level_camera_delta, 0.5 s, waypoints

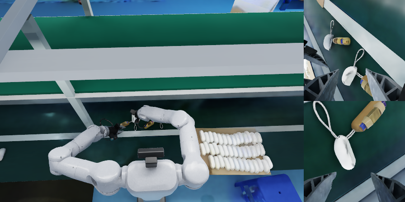R -129 1282 718, -38 82 42, -85 -50 19, 49. L -218 1277 593, 67 62 42, -50 79 -36, 39. Camera 1390, 0 83 55, 100 0 0

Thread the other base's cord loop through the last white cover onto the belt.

R501493501500500500501 L498490499501500500501
